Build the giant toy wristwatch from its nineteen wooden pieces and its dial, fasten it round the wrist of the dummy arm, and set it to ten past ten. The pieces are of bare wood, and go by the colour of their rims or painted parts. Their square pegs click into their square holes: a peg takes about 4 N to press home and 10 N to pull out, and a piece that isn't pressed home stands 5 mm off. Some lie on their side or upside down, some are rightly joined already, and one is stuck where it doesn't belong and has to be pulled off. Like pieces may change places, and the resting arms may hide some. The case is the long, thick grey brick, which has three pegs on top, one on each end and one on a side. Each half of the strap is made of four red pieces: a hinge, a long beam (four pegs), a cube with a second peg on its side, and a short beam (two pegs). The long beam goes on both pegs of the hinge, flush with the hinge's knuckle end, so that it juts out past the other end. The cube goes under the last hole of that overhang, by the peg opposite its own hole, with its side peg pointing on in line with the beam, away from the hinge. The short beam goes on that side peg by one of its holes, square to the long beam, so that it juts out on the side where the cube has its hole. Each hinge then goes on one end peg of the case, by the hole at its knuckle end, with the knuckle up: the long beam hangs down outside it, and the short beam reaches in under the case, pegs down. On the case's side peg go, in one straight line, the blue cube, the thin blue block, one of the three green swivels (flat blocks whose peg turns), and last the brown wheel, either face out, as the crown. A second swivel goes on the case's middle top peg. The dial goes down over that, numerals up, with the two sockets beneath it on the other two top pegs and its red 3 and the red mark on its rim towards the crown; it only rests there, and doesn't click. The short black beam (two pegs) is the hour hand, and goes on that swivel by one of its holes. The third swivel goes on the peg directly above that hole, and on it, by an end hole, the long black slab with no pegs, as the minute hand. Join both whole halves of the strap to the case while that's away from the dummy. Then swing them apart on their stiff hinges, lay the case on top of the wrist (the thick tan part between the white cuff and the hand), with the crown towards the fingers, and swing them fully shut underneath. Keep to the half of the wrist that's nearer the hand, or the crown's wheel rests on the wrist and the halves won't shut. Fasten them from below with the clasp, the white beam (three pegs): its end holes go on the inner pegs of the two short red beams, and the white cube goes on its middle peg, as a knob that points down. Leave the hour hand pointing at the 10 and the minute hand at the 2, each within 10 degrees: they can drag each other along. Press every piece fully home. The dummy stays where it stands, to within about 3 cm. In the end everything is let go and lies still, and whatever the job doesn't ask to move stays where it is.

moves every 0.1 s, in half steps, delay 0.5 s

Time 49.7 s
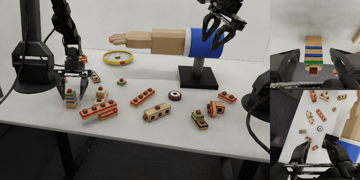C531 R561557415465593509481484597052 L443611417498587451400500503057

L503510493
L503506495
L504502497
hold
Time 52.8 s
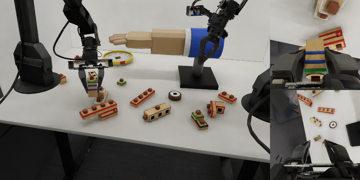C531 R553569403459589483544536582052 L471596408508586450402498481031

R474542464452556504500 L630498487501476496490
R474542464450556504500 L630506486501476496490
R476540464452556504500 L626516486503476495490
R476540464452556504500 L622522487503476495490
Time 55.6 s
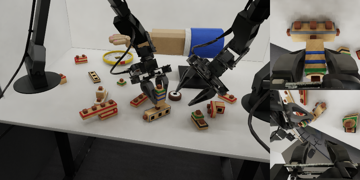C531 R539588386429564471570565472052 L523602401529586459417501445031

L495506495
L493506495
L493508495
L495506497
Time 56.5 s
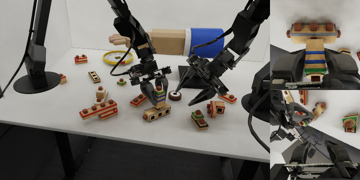C531 R539588386429564471570565472052 L523604401528587459417501445031

hold
hold
hold
hold
L500502500
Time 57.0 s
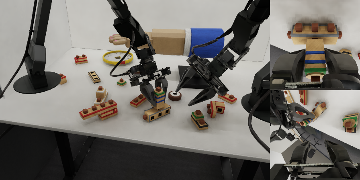C531 R539588386429564471570565472052 L523604401528587458417500445031

L500504500
L502506500
L500506502
L500506500
L500508500
L496512499
L494514499
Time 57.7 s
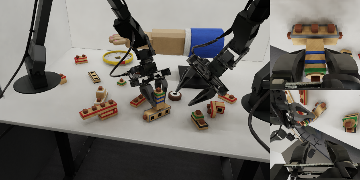C531 R539588386429564471570565472052 L523605401528587458417500445031

L493514497498500502490
L493512497
L489514496
L487518497499500504490
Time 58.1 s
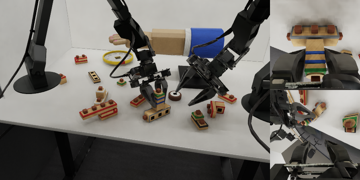C531 R539588386429564471570565472052 L523606400528586458416501445031

L487520497499500506490
L500500500500500500490
L500500500
hold
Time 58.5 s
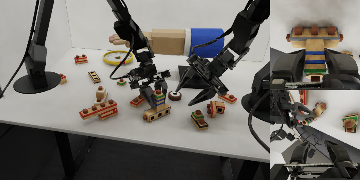C531 R539588386429564471570565472052 L523607400529586458417501445031

L498504498
L498502500500500502522
L498502500500500502522
L498504498500500502519
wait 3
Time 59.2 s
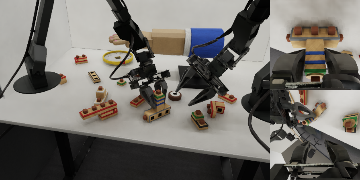C531 R539588386429564471570565472052 L523607400529586458417501445032

hold
R500500500500500502515 L492476512
R500500500500500500515 L484452524
R500500502500500500509 L481418549511508496500
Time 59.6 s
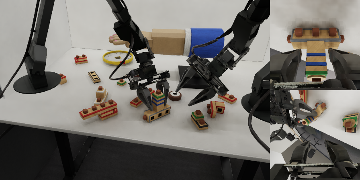C531 R539588386429564471570565472052 L522607400528586458416501445051

L480396572523516491500
L489388584539532490500
L496388591551542490500
L503392585560550492500
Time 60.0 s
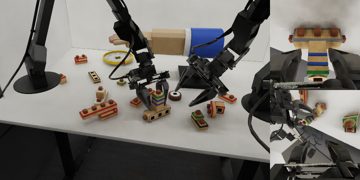C531 R539588386429564471570565472065 L521605400526586457416498446051

L505394583562552493500
L507398574562556495500
L510402567561558498500
L511404563561558498500
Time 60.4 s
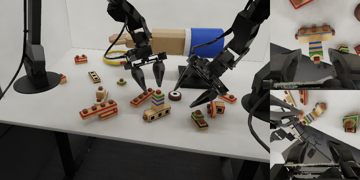C531 R539588386429564471570565472066 L517589411523592468408509461051

L511404563561556500500
L512404559560556502500
L512404557560556502500
L513408552560556504500
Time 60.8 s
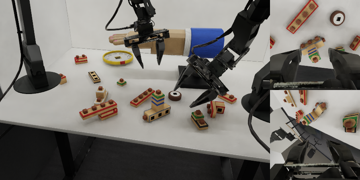C531 R539588386429564471570565472066 L516575423517598494401517497051

L512410551560556504500
L515412544560556506500
L513414542558556506500
L512422536559556510500
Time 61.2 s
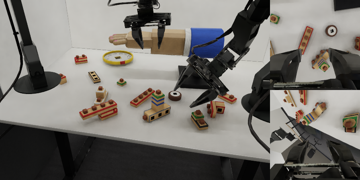C531 R539588386429564471570565472066 L516562431516596521407508536051

L509428533558556513500
L510432529558556515500
L509436523556554515500
L510438520556554515500
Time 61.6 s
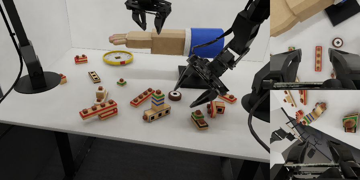C531 R539588386429564471570565472066 L517550438523586545425486565051

L510440518556554515500
L509446513557554517500
L506452511557554517500
L504456511557552517500
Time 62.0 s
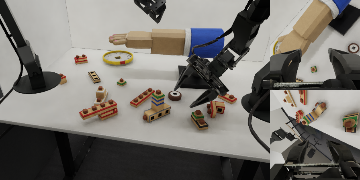C531 R539588386429564471570565472066 L518541443533571562453456576051

L503456514557550517500
L503464505555550519500
L502474500555550521500
L501480494553552522500
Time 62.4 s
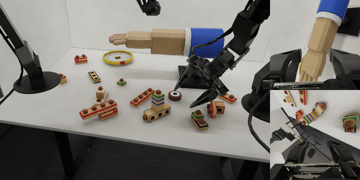C531 R539588386429564471570565472066 L519534445549555568485428568051

L500484492553552522500
L500488492551550518500
L498496488551550520500
L496504482551552520500
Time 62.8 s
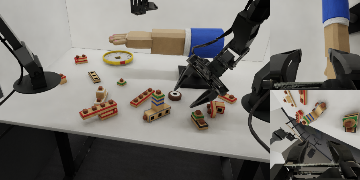C531 R539588386429564471570565472066 L520529445564539566514410540051

L496508478551554520500
L493516477549554521500
L493518477547552521500
L492530471545554521500
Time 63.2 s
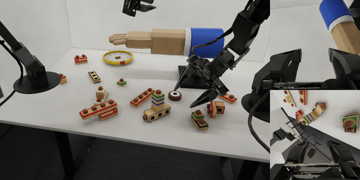C531 R539588386429564471570565472066 L520528443579530554536407500051

L487544468543556522500
L485550466543556522500
L483550465543556520500
L480556463541558520500
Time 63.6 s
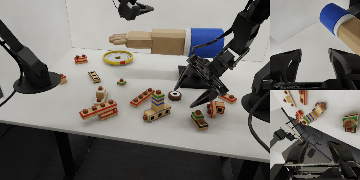C531 R539588386429564471570565472066 L519530439590527534541419458051

L477560460539558521500
R501478522506500489500 L471566459539558521500
R503456546511502475500 L471566457539560521500
R503438583522500459500 L469570457539562519500
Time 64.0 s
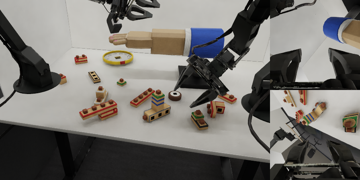C531 R539588386429564471570565472066 L517537432594534511530442424051

R503430604528498447500 L466572456537562519500
R503460624532496438500 L462578455535562519500
R504494636535498434500 L461582451535564519500
R502538630532498438500 L458588445533566522500
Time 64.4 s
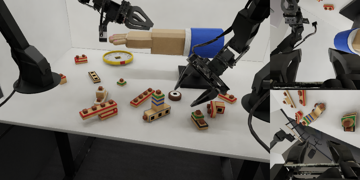C531 R540586389433569473574560470066 L513549423588546487503467406051

R500566620529498443500 L457592441531566522500
R499586604525496452500 L453598438531564522500
R499598592522496459500 L448604437529564523500
R496588570519496472500 L446606436529564521500
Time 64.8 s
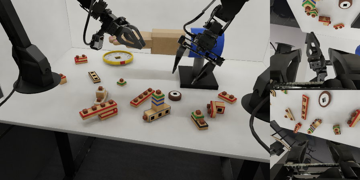C531 R541580407462591484591533476066 L506562415572562469469489406051

R494578552515496483500 L446606436529564521500
R492542532511496494500 L462570457517540515500
R493514524508498498500 L481534479507518507500
R490496518506498501500 L493510497
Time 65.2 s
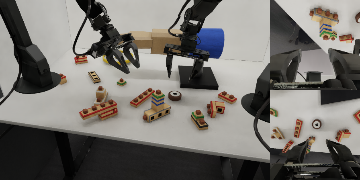C531 R542595424493600494597506478066 L499579403548577458435499424051

R489490517506500501500 L496504501
R491490514506500501500
R491490514506498501500 L498504500
R490490512506498501500
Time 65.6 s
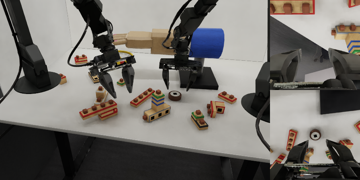C531 R543606428501600498598499479066 L492592395529586458417501444051

R495494507
R497494505
R499494504
R498496502
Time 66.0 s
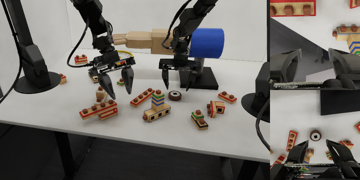C531 R542606429501600499598499479066 L492592395529586458416501445051

R500496502
R500496502
hold
hold
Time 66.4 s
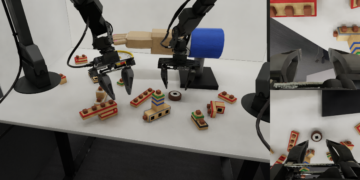C531 R542605430501600501598499480066 L492593395529586458416501445051

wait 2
R500520500
R500536502
R500546500
R503538495
R503534493
R503532493
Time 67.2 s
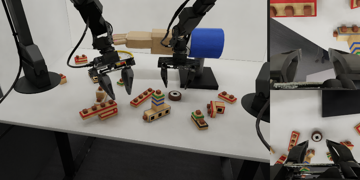C531 R542605431501600502598500480066 L492593395529586458416501445051

R503534493
R505530493
R503528493
R505524493
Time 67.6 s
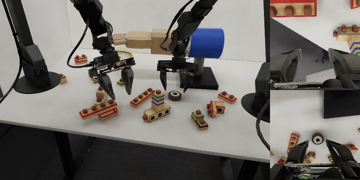C531 R541610431500600503598500480066 L492593395529586458416501445051

R505524493
R505526493
R505524493
R505518493
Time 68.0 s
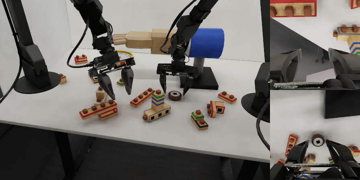C531 R541613431500600503598500480066 L492593395529586458416501445051

R505514493
R505512493
R505512493
R505508495
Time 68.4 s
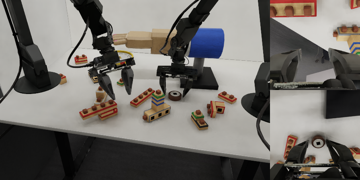C531 R541615431500600503598500480066 L492593395529586458416501445051

R504506497
R504504497
hold
R500500500500500502460
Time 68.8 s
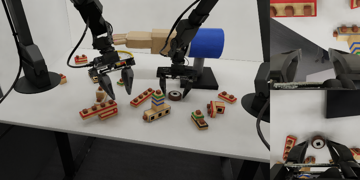C531 R541616431501600502598500480066 L492593395529586458416501445051

R500500498500500502460
R500500498500500500460
R502500498500502500460
R502500498500500500460
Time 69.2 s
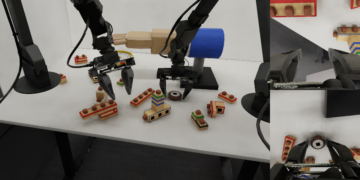C531 R541617431501600501598499480066 L492593395529586458416501445051

R502500498500500500460
hold
hold
hold
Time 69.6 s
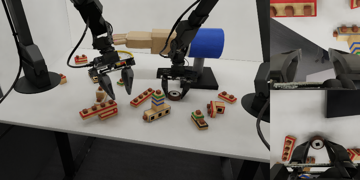C531 R541617431501600502598500480051 L492593395529586458416501445051

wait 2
R499472494 L482490504502508500500
R496446491500498500490 L465480507504514499500
R485410475500488500490 L443466512508524498500
R472390461500480502490 L429456513512530498500
R457386441500470502490 L417454513512532498500
R449390429500464500490 L413454512510532498500
R442400418500458500490 L411454512510532498500
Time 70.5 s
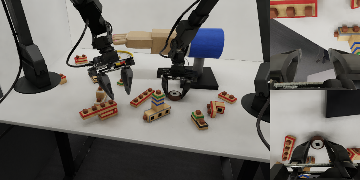C531 R542614430501600501598499480051 L489591395527586457414501448051

R441412410500454500490 L412454510510534498500
R440438408500454500490 L415454511510534500500
R440460408500454500490 L417454515510532500500
R454500428500464500490 L429458515508528498500
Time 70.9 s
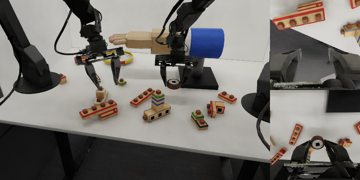C531 R536596423501600501600499494051 L477583398522589459406507466051

R467532450500474500490 L442464514508522498500
R485532475500486500490 L467480509504512501500
R495520487498494498490 L485490505
R498510492 L499496504
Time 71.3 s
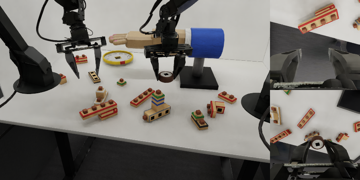C531 R526584408501600502598499521051 L462575400515591461401511487051

R501506494 L501498504
R499504494 L501498504
R499504494 L501498504
R499504494
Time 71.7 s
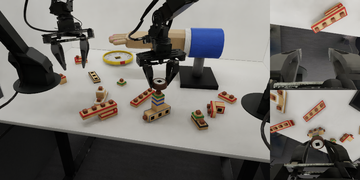C531 R522587403500600502595499530051 L455571401512592462401511496051

R499502496
hold
hold
hold
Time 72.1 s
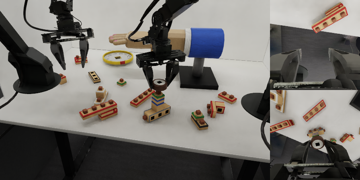C531 R522588402500600502595499531051 L455571402512592463401511496051

R500504498502496500490
R498506498504494499490
R498506498
R500506502
R503504504
R502504502
R502504502
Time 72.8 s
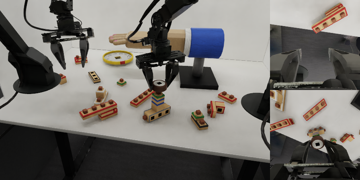C531 R521588401501600502594499533051 L455570402512592463401511496051

hold
hold
R501502504
hold
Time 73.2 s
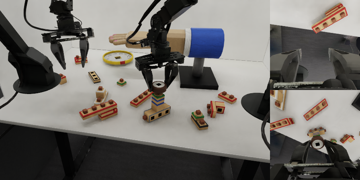C531 R521589401501600502594498534051 L455570402512592463401511496051

R500502502
hold
R500502502
hold
R500502502
R500502502
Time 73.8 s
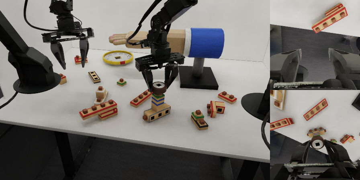C531 R521590401501600503594498534051 L455570402512592463401511496051

R500504500
hold
hold
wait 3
R500502500
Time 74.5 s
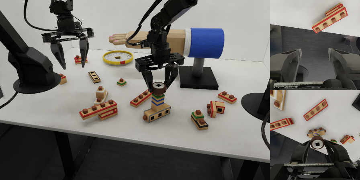C531 R521590402501600503594498534051 L455570402512592463401511496051

R500506500
R502508500
R500506500
R500506498
R502508500498500498490
R505512497
R505514495
R505514493498500498490
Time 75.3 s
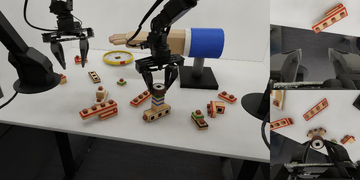C531 R521591401501600503594498534051 L455570402512592463401511496051

R509514492495500497490
R509514492
R510516490495500495490
R512520489495498495490
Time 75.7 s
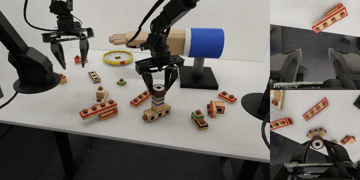C531 R521593401501600503594498534051 L455570402512592463401511496051

R500500500500500500490
hold
hold
R502504498
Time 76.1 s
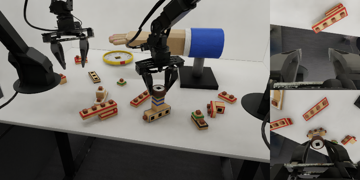C531 R521593401501600503594498534051 L455570402512592463401511496051

R502504498500500500516
R500502498500500500516
R502504498498500500514
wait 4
R500472500500498500500 L507500515500494498505
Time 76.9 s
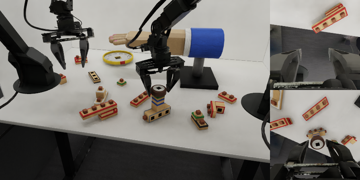C531 R522593401501600502594498534066 L455570402512592463401511496051

R500444500 L514498528500486498505
R493400507502486502475 L522498547498476498500
R483372516505474503475 L525496560498466498500
R481356518503466504484 L529496572498462498500
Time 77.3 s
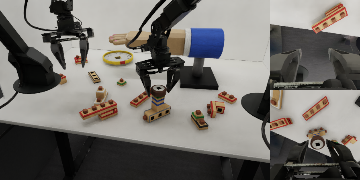C531 R521593401501600502594499534066 L455571402512592463401511496051

R480352521503462504500 L529496574498460498500
R482352520503460504500 L532494577498460498500
R481352518503458504500 L532496577498460498500
R481350518503456505500 L530496577498460498500
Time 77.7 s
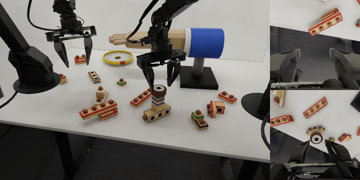C531 R522582401503600501591497541044 L458570408516591463402512485056

R482350520505456505500 L528496576498462498500
R483366518505458505500 L518500578498462498500
R485380517503458505500 L510502580498460498500
R485420517502456502500 L500506580498458498500
